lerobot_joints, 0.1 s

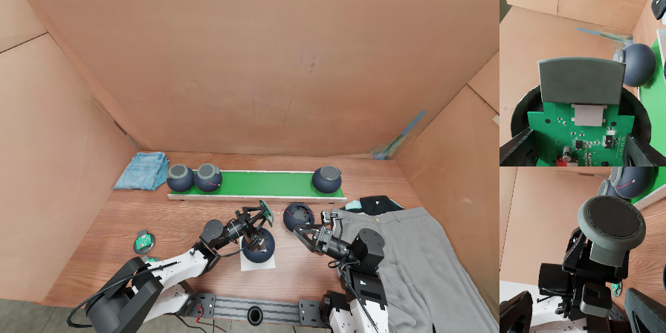R joints -9 31 24 -7 -74 63, 187 -116 280, 43 90 -7, 19 -17 -97, 65. L joints -34 73 17 61 22 80, 258 -11 234, 54 -84 7, -8 -14 -99, 56. Camera -46 13 850, 64 5 -76, 6 -100 -1
{"right_j1.pos": -9.5, "right_j2.pos": 30.9, "right_j3.pos": 24.1, "right_j4.pos": -6.7, "right_j5.pos": -74.1, "right_j6.pos": 63.4, "right_grip.pos": 69, "left_j1.pos": -34.2, "left_j2.pos": 73.4, "left_j3.pos": 17.0, "left_j4.pos": 60.6, "left_j5.pos": 22.2, "left_j6.pos": 79.8, "left_grip.pos": 59}

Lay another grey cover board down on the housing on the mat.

{"right_j1.pos": -7.2, "right_j2.pos": 32.8, "right_j3.pos": 20.5, "right_j4.pos": -4.0, "right_j5.pos": -71.2, "right_j6.pos": 70.1, "right_grip.pos": 69, "left_j1.pos": -35.5, "left_j2.pos": 76.4, "left_j3.pos": 20.6, "left_j4.pos": 62.6, "left_j5.pos": 24.3, "left_j6.pos": 83.1, "left_grip.pos": 48}
